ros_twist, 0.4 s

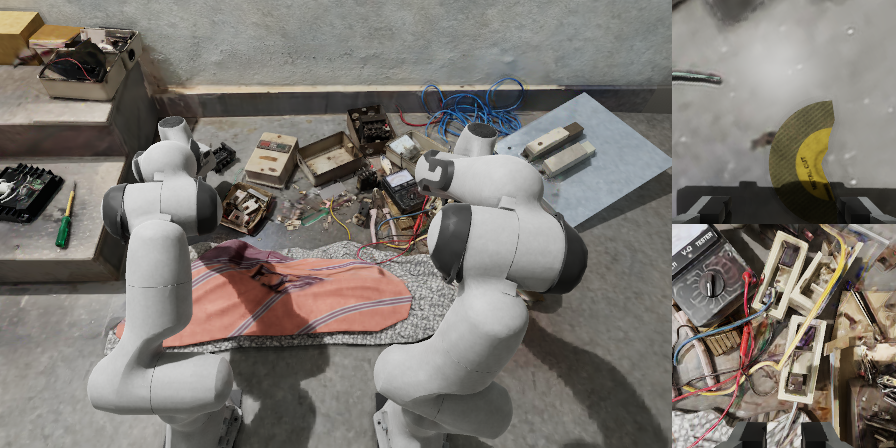R 541 -387 208, 0 0 -100, -18 -98 0, 17. L 685 415 58, -4 0 -100, 86 -50 -4, 58. Camera -179 -43 1141, 56 -1 -83, 2 -100 3

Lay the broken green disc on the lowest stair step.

right_twist: {linear: {x: 0.000, y: 0.000, z: 0.000}, angular: {x: 0.00, y: 0.00, z: 0.00}}
right_gripper: {position: 0.019}
left_twist: {linear: {x: 0.000, y: 0.000, z: -0.045}, angular: {x: -0.01, y: -0.02, z: 0.08}}
left_gripper: {position: 0.060}
